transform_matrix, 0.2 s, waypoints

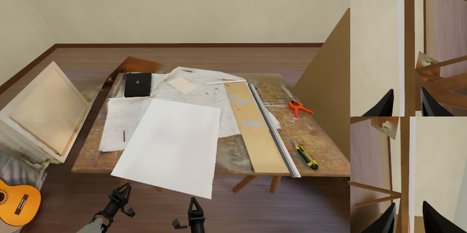R 457 -21 -1, 100 7 -1, 1 1 100, 31. L 532 299 -4, 88 -48 -2, -2 1 -100, 32. Base. Camera 158 58 850, 71 0 -70, -1 -100 -1
right matrix: -0.068 0.012 0.998 0.457 0.998 0.007 0.068 -0.021 -0.006 1.000 -0.012 -0.001; gripper: 0.031
left matrix: -0.477 -0.019 0.879 0.532 -0.879 0.009 -0.477 0.299 0.001 -1.000 -0.022 -0.004; gripper: 0.032
base: 0.000 0.000 0.000

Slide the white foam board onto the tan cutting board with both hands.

right matrix: -0.067 -0.007 0.998 0.475 0.998 -0.001 0.067 -0.011 0.001 1.000 0.007 0.009; gripper: 0.032
left matrix: -0.478 -0.011 0.878 0.545 -0.879 0.003 -0.478 0.293 0.002 -1.000 -0.011 0.001
